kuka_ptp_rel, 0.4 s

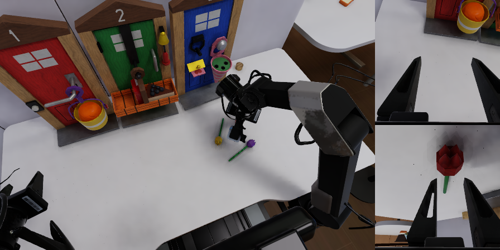R joints 21 120 -80 38 -20 -118, 377 -248 33, 31 -28 -91, 68 73 1, 27. L joints 0 66 -64 28 2 -8, 268 341 266, 86 3 -51, 9 -99 11, 58. Camera 66 70 677, 46 -16 -88, -34 -94 0

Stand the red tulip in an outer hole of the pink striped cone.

R: PTP_REL {A1 -0.54, A2 0.95, A3 1.68, A4 -2.81, A5 0.09, A6 -0.55}
R: GRIP(25.8)
L: GRIP(58.7)
